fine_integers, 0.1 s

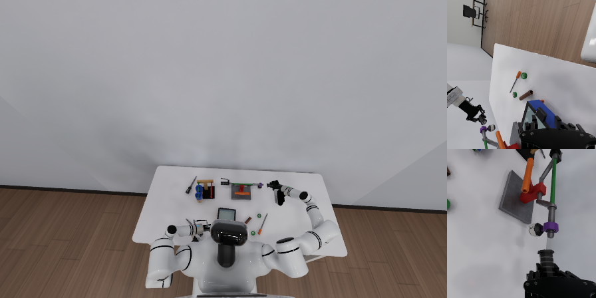R 485 -344 136, 62 33 -71, 72 12 69, 23. L 221 31 89, 23 -82 -53, -14 51 -85, 36. Camera -102 11 1281, 63 -1 -78, -1 -100 0
48467,-34433,13644,16133,20985,9958,2268,22118,3088,8942,-3621,26086,-14481,3582

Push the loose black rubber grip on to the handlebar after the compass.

48364,-33988,13562,16754,20699,11288,0,22055,2671,9038,-3653,26072,-14605,3502
